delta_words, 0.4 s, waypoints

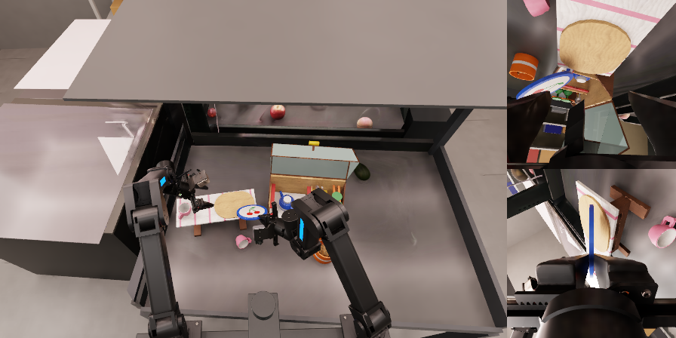R 5 1007 480, -66 47 59, 4 80 -60, 6. L -197 983 559, 69 70 17, -34 11 93, 83. Camera 1219, -2 82 57, 100 2 0

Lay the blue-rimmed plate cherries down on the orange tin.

R right 59 up 2 near 31 tipnear 23 cw 11 tipleft 11 close 6 L right 2 down 1 near 1 tipaway 0 open 1
